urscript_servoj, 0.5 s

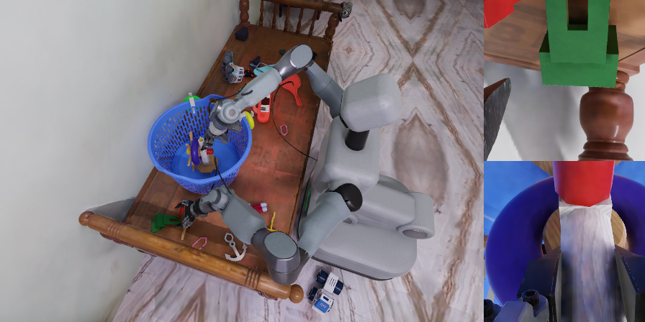R joints -120 -80 89 77 -12 33 -46, 632 60 184, 46 15 -87, -28 96 1, 27. L joints 120 33 -67 -103 42 7 48, 635 400 94, 72 28 -64, -42 90 -8, 81. Camera 241 638 1180, 16 -49 -86, -95 -31 0
servoj([-2.0977, -1.3995, 1.5565, 1.3514, -0.2107, 0.5735, -0.8013]) # right
rq_move(187) # right
servoj([2.0864, 0.5766, -1.1646, -1.7961, 0.7382, 0.1199, 0.8363]) # left
rq_move(51) # left

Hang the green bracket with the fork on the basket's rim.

servoj([-2.1068, -1.3950, 1.5693, 1.3459, -0.2282, 0.5679, -0.8093]) # right
rq_move(254) # right
rq_move(49) # left
